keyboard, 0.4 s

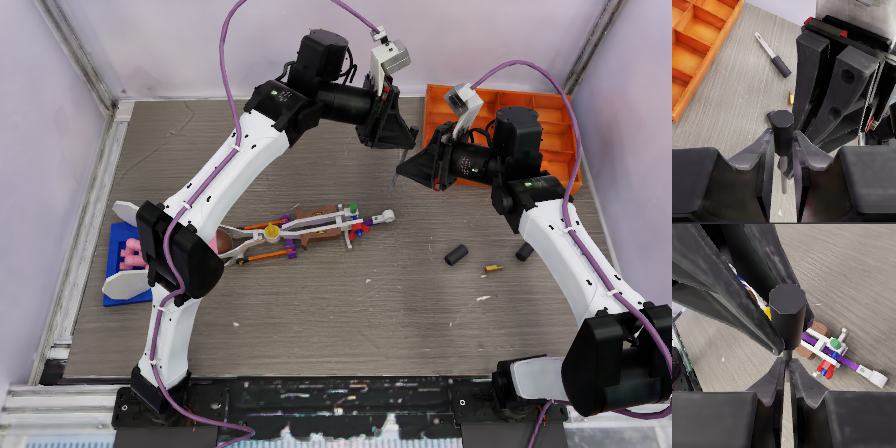R 105 696 505, -83 26 49, 55 48 68, 5. L 108 649 530, 95 32 5, 17 -36 -92, 13. Camera 962, -1 87 49, 100 2 0

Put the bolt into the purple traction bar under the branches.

R> f1 s1 z15 L> f1 x13
